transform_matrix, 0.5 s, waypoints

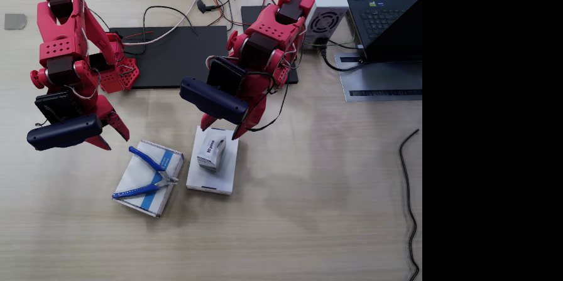R 195 -139 104, 28 6 -96, 57 -81 12, 30. L 198 61 144, 27 -15 -95, 29 95 -6, 48. Camera 347 28 511, -34 2 -94, 3 100 1
right matrix: 0.769 0.573 0.285 0.195 0.583 -0.810 0.055 -0.139 0.262 0.124 -0.957 0.104; gripper: 0.030
left matrix: -0.917 0.294 0.268 0.198 0.263 0.954 -0.146 0.061 -0.299 -0.064 -0.952 0.144; gripper: 0.048

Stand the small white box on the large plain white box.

done
